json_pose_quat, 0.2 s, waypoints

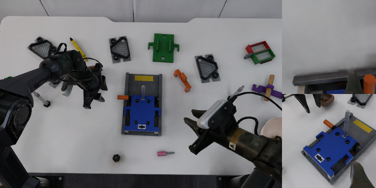R 180 -143 250, 56 58 -59, 68 -73 -5, 26. L 320 139 87, -6 -27 -96, 98 -19 -1, 38. Camera -1 1 858, 38 0 -92, -1 -100 0
{"right": {"position": [0.180, -0.143, 0.250], "rotation": [0.189, -0.834, -0.317, -0.411], "gripper": 0.026}, "left": {"position": [0.320, 0.139, 0.087], "rotation": [0.086, 0.763, 0.630, -0.112], "gripper": 0.038}}

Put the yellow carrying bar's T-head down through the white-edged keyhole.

{"right": {"position": [0.180, -0.143, 0.251]}, "left": {"position": [0.330, 0.165, 0.086], "rotation": [0.031, 0.803, 0.594, -0.041]}}
